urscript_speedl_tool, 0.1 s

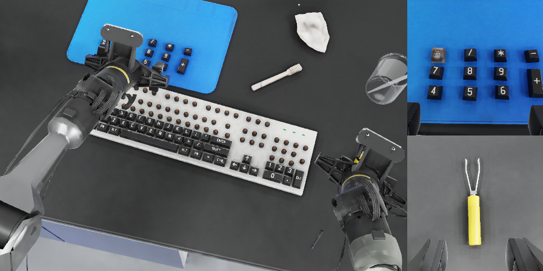R 288 888 277, 30 81 50, 87 -1 -50, 37. L -132 891 508, 19 69 70, 96 2 -29, 70. Camera 990, 0 93 36, 100 0 0

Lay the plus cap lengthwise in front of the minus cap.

speedl(in_tool([0.000, 0.000, 0.000, 0.00, 0.00, 0.00]), a=5) # right
rq_move(156) # right
speedl(in_tool([-0.004, -0.025, -0.019, -0.01, -0.07, 0.01]), a=5) # left
rq_move(74) # left
